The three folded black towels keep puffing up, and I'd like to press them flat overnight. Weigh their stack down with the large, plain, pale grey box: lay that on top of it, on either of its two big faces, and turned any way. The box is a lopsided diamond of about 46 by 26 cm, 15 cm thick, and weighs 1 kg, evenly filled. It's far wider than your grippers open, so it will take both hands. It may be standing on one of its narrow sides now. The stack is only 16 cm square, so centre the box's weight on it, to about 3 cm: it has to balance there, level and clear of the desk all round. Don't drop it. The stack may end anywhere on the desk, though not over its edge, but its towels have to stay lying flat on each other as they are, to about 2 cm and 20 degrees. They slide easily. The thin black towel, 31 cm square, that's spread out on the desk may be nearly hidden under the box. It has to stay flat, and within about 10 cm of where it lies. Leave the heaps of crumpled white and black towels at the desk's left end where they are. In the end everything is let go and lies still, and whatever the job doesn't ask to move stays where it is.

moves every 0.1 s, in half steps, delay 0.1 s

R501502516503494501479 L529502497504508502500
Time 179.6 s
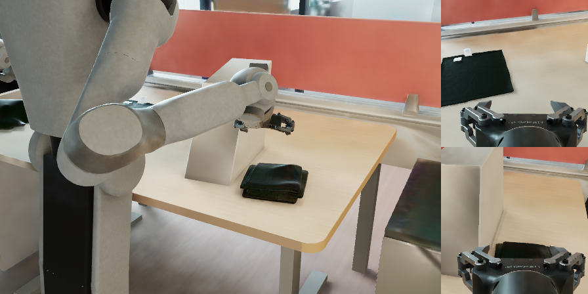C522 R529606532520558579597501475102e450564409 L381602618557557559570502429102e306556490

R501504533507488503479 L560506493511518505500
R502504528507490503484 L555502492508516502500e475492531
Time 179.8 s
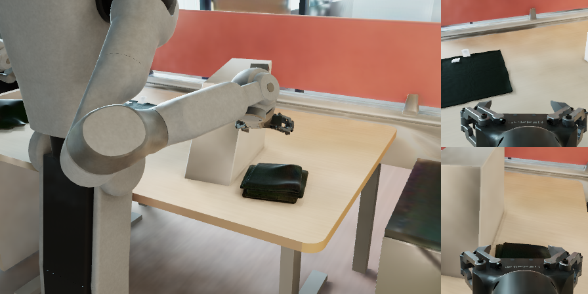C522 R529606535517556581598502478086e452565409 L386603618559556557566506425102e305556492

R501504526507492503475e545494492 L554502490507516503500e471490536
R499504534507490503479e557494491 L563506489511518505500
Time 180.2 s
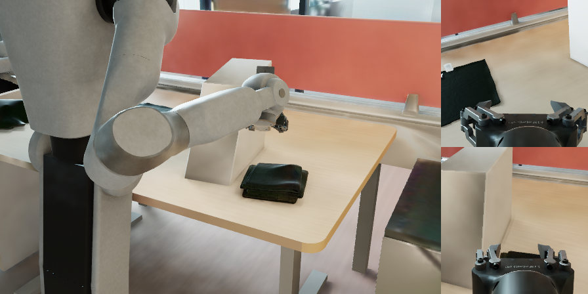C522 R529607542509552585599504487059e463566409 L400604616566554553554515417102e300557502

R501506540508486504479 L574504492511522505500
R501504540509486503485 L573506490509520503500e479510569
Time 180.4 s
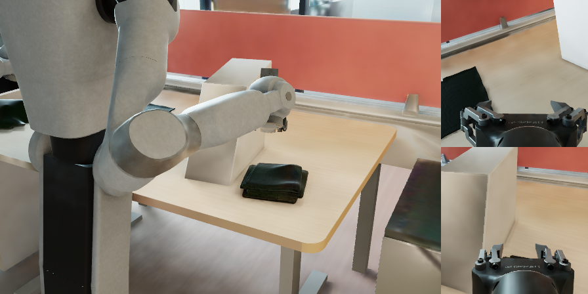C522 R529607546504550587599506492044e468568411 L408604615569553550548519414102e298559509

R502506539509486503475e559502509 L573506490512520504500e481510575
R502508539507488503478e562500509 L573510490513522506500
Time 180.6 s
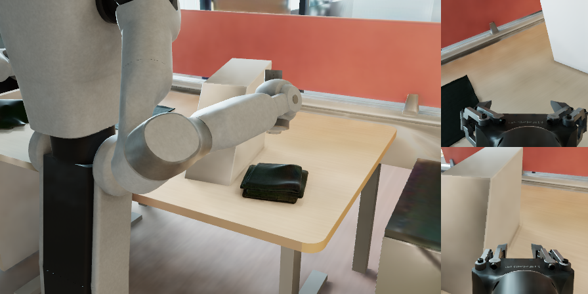C522 R529607549500547588600507496036e473569411 L413604615571552548543522412102e297560514

R503510537506488501485 L571510491511522505500
R501506538508486502475 L571508491511522505500
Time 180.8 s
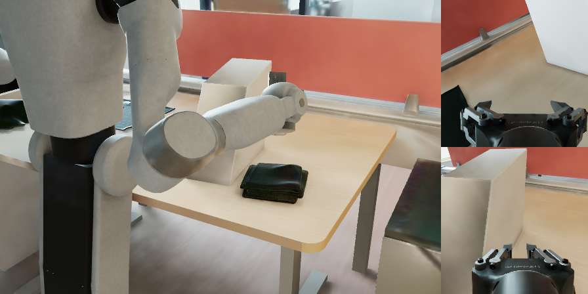C522 R529608553497545589600507500021e478569413 L421605613573551544535527410102e296562522

R501506538508486504479 L571508491511520505500
R504506538508488504487 L571510491511520505500
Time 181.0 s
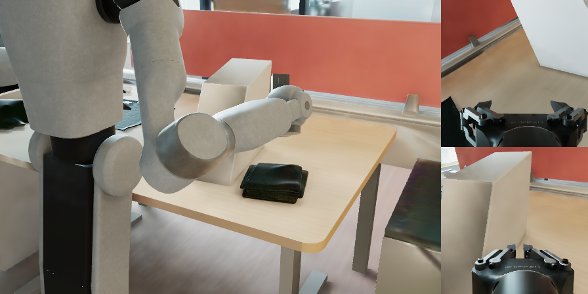C522 R529608557492542590599509505000e482571415 L428605612576551541528531409102e297565530

R502506539507488503500 L569510492511520505500
R502506539507486503500 L570510494512522507500
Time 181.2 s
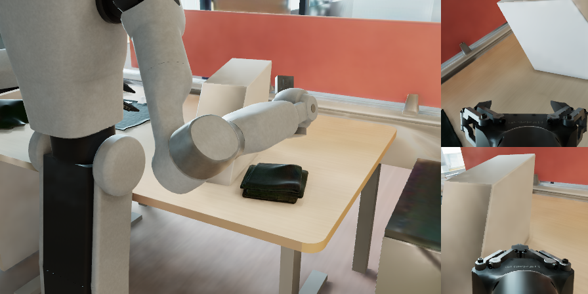C522 R529609561488540591599509509000e487572418 L435606612578551537521535409102e299568537

R502504539509486503500 L571510491512522507500
R504506538509488503500 L569510492511520505500
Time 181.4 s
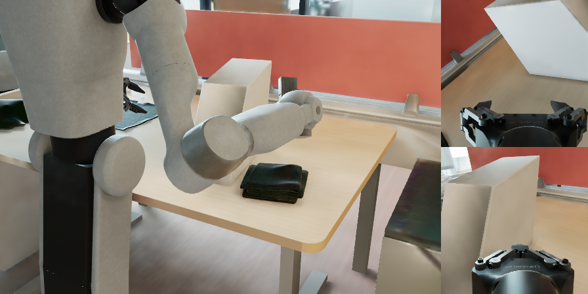C522 R529609565482537591598510515000e491574421 L442607611579551534513540409102e302571545

R502508539507488503500 L571512491511520505500
R502506539507486503500 L570512494512520507500
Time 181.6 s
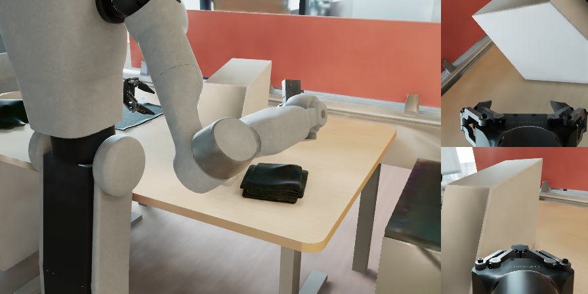C522 R529609568478534591598510519000e494575425 L450607610581551530505544410102e306574552

R504506538508486502500 L569510492512522507500
R504508538508488504500 L572510493511522505500
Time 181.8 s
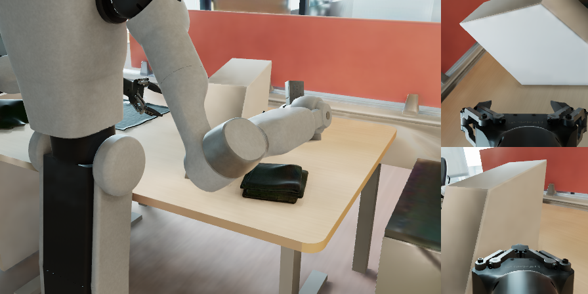C522 R529610572473531591596510525000e498577429 L457608609582552525497548412102e311576558

R504508538508488504500 L570510494511520505500
R504506538507488503500 L570512494511520505500
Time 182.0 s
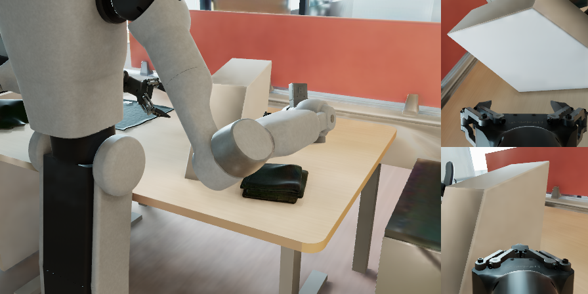C522 R529610576469528591595511529000e501579434 L464609608583552521490551415102e316579564

R504506538507488503500 L568510493511520505500
R503504534507488503500 L560510496509518506500
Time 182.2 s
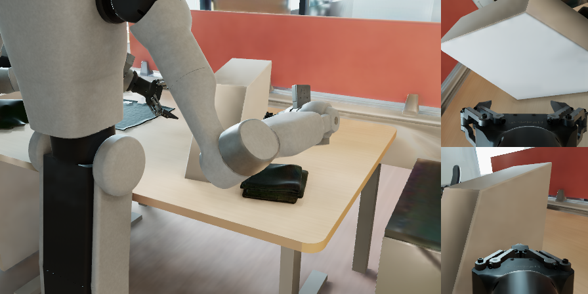C522 R529610581463525590593511535000e505580439 L473610607583553516481555418102e323581570

R504504524506492501500 L541508497508512504500
R502504521504494502500 L535508498507508503500e535514513
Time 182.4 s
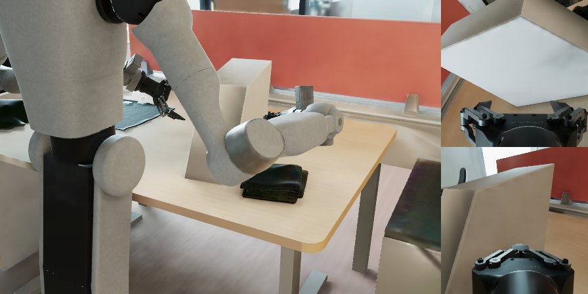C522 R530610582462523589592510537000e506581442 L476610607583553515478557420102e327582572

R499504520504494502500 L533508495504510502500e534516508
R501504519503494501500 L529504497504508502500
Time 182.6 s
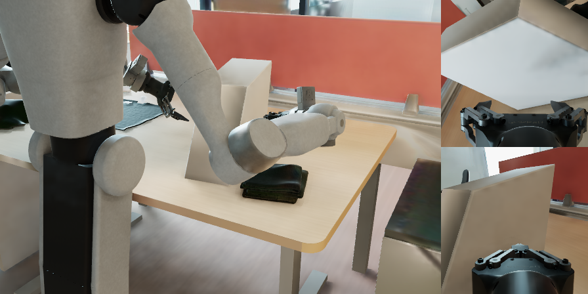C522 R530611585459522589591511540000e508582445 L480610606584553513474558423102e331584574

R500504514 L521506503504506502500
R499502510503496501500 L519506497502506503500
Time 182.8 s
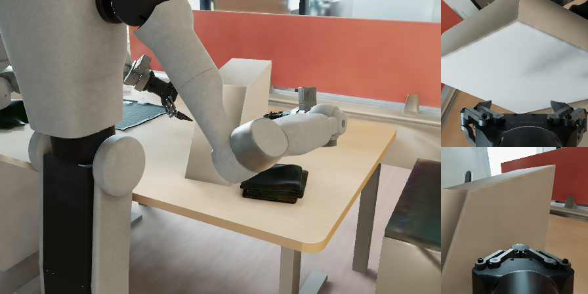C522 R530611586458522588591510540000e508582446 L482611606584554512473559424102e332584575

R498502508 L514506500
R500504507 L513502498503504501500
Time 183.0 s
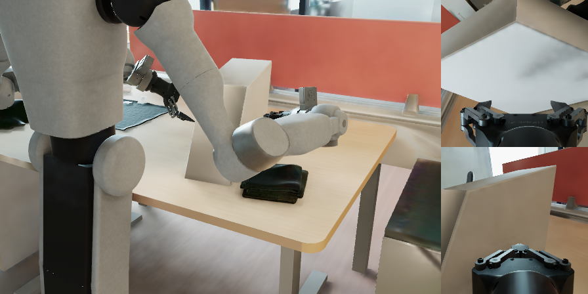C522 R530611587457520588590510542000e509583448 L484611606583554511471559425102e334584576

R497502507501498502500 L512504499
R497502507 L512504499501504502500
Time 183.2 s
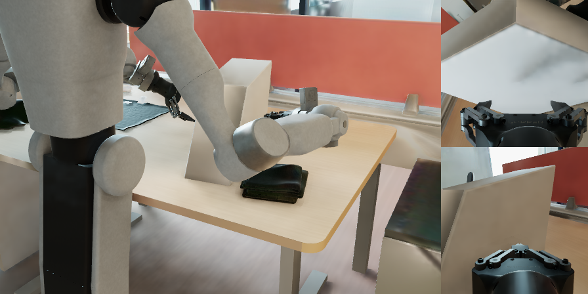C522 R530611587457520588590510542000e509583449 L485611606583554510470560425102e335584577

R498502508501496502500 L512504499
R497502507 L508504502501502502500e514510493
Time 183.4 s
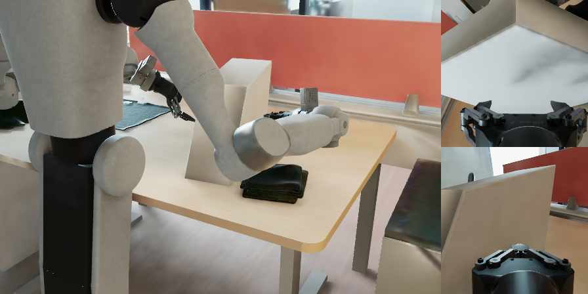C522 R530611588456520587590511543000e509583450 L486611606583555509469560426102e337585577

R498502504 L504504499e508510490
hold
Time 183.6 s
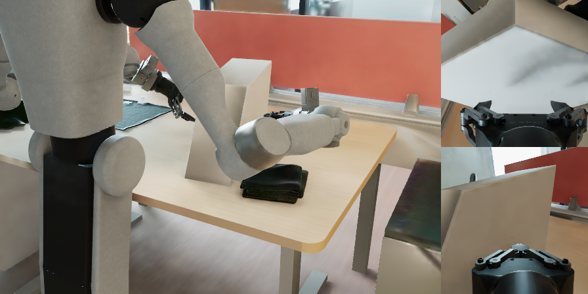C522 R530611588455519587589511543000e510583450 L487611605583555509468560426102e338586576

L498502504
L498502504
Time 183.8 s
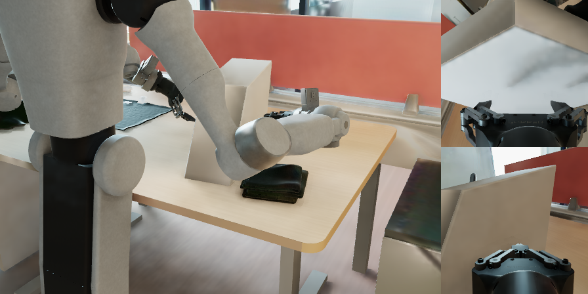C522 R530611588455519587589511544000e509583450 L486611606583555509468560426102e338586576

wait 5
R478500510 L518498491
R457498519502498499500 L537498483502498499500
R446496517503496501500 L539492472501502497500
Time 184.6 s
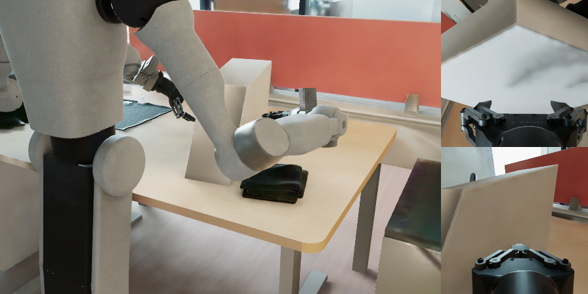C522 R526611590455519587589510544000e508584450 L490611604583555510469560426102e340587576

R455496508501494502500 L529490471498504497500
R457492505502492503500 L525480473498506494500e520514487
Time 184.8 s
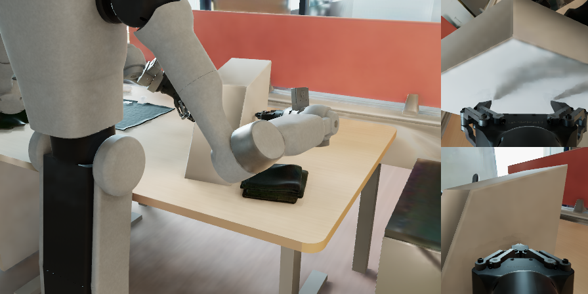C522 R523611591454519587589510544000e507585450 L492611602583555509469560426102e343588576

R445488503503488505500 L530468466499508491500e522516483
R443468502503488505500 L525452469499510491500
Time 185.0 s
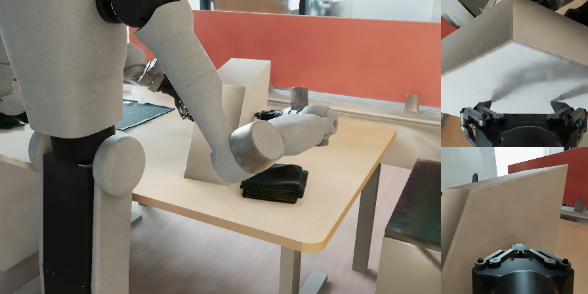C522 R523611591454519587589510544000e507585450 L492611602583555509469560426102e344589575

R445448501506490506500 L522434471500512493500
R437428492509492506500 L516416470502520492500
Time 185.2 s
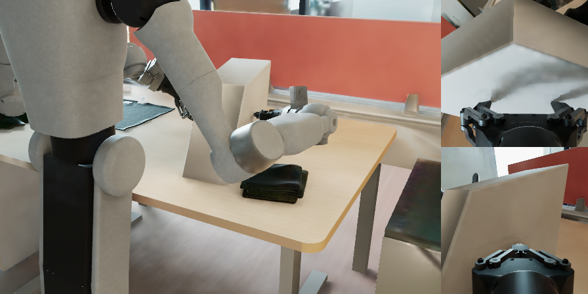C522 R522609591454519587589511545000e507584449 L491610604582556509467559426102e344588576

R434424484509494506500 L513404465502530492500
R421432476509496506500 L505414465503540493500
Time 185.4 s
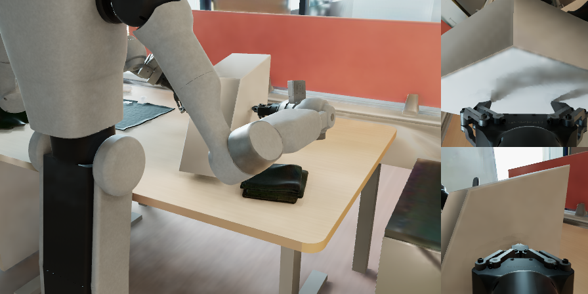C522 R519602588456517588590511543000e504584445 L490602604582557501460560431102e344585582

R416438472512498507500 L504424466503546493500
R406446471512500507500 L499444469502546496500
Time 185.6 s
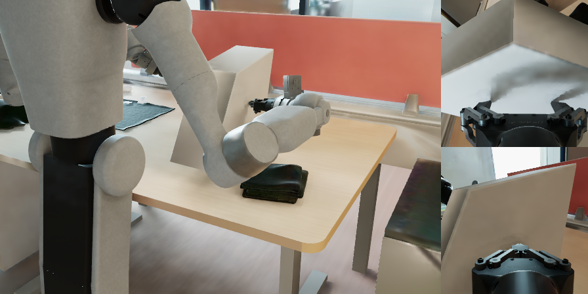C522 R515599585458515590591511540000e500583440 L488597604581557490450560438102e345581587

R404448475513500506500 L499454469501546497500e527476540
R402454476513500506500 L499464469501546497500e532478537
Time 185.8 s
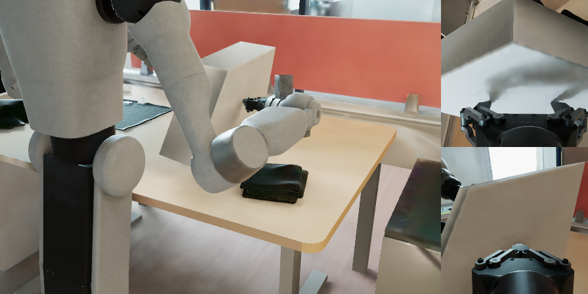C522 R511597583460513591592511538000e495583436 L486596605579559483443560444102e346579590

R405458477514500503500 L502468467501546497500
R407468480513502501500 L502476463501546497500
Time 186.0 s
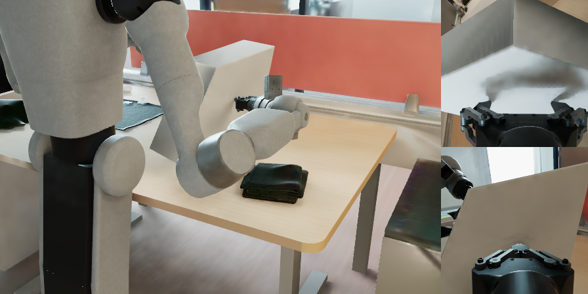C522 R503595580463510592593510536000e487583430 L484594607574561471433560457102e349575595

R410474481513504501500 L502484460501546494500
R411482482511504502500 L503494457499546496500
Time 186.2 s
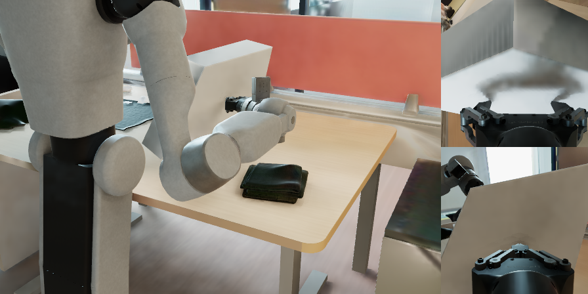C522 R498595578465508593594509534000e482582427 L482594607570562465429561465102e351573598

R413490486510504501500 L503502457499546496500e529456543
R418504490510504501500 L502518456499542496500e521456542
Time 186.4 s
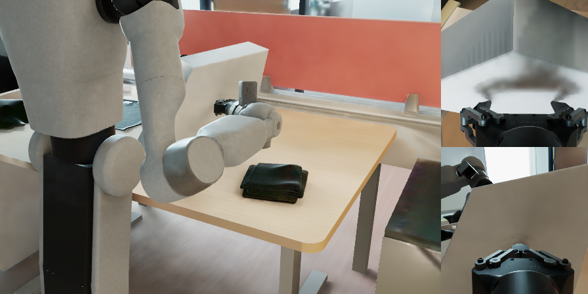C522 R492596576468507595595508531000e475581424 L481596607564563457424561477102e353570602

R421516493510504501500e423496486 L498534453498538497500
R446508498508502502500e446500495 L502520453495526496500
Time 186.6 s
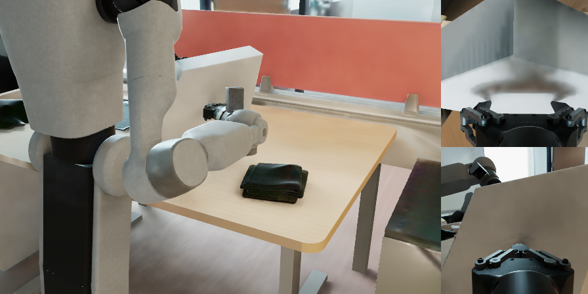C522 R484600575469506595595506530000e468581422 L479601607558565451422561487102e355567604

R467514505507502503500 L509520453494516494500e503486512
R480530506 L509530453493514493500e497486509
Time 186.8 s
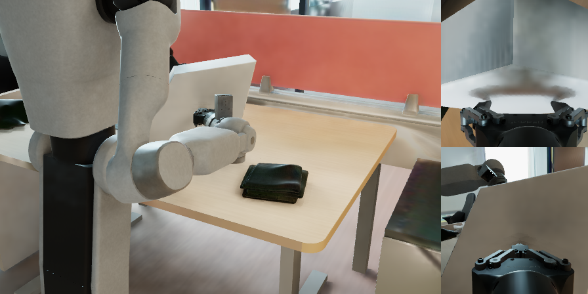C522 R481601575470504595595506530000e464581422 L479604607557565450421561490102e355565606

R482538505 L505534451492512496500
R491524508 L513522451492508496500
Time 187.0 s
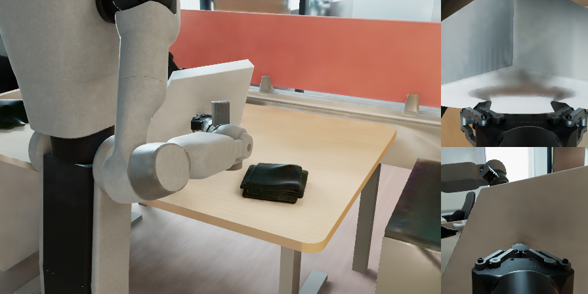C522 R479607574470505595595507530000e463581422 L477610607555566448420560491102e354564606

R497514507503502501500 L510508464495506496500
R497508502500500500500 L505504475496504498500e495486511
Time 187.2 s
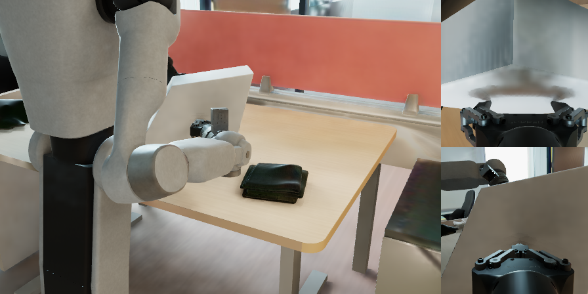C522 R479609574470504595595506529000e462582423 L477611607555566449421560491102e354564606

R497506502e509498496 L505500475496504498500e494480513
R498506497 L503500483
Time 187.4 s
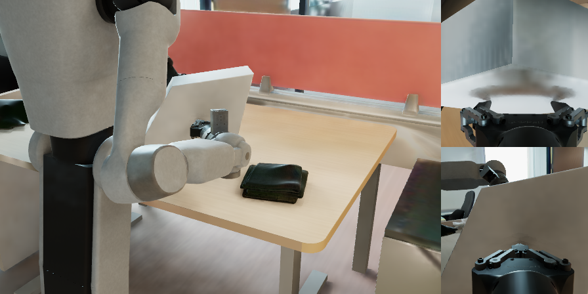C522 R479609574470504595595506529000e463581423 L477612607556565449421560491102e353563607

R497506492 L502500492497502499500
R499504491 L500502500
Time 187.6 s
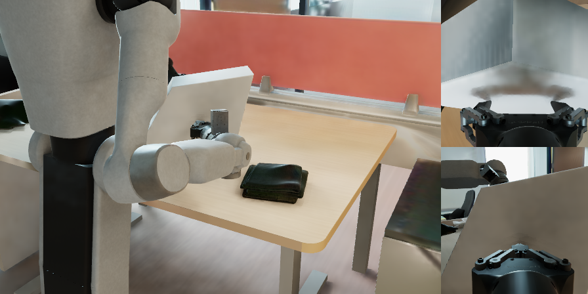C522 R479610574470504595595506529000e463581422 L477611606556565448421560491102e353562607

R499504491 L499502506
R500502493 L498502508501500502500e498482511
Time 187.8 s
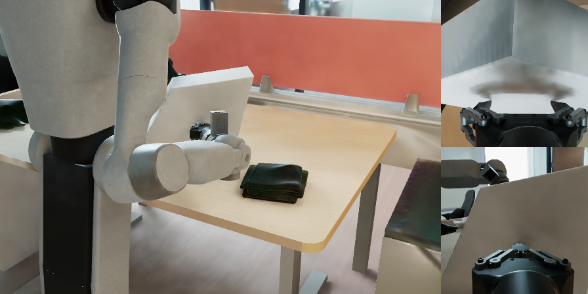C522 R479610573470504595595506530000e463581422 L477612607555564447421560491102e353561608

R502504492498500501500 L499500510e496480512
R504502492 L498500511
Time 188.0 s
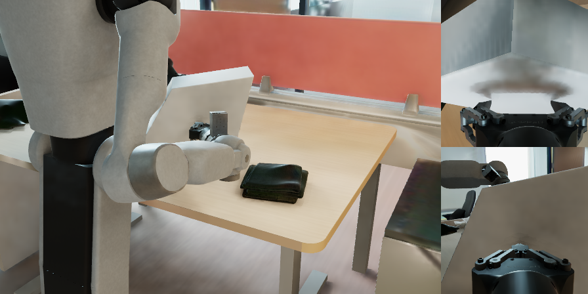C522 R479611572470504595595507530000e463580421 L477612608555565448421560491102e353560609

R506502491 L498502511500498500500
R504502492 L498502511
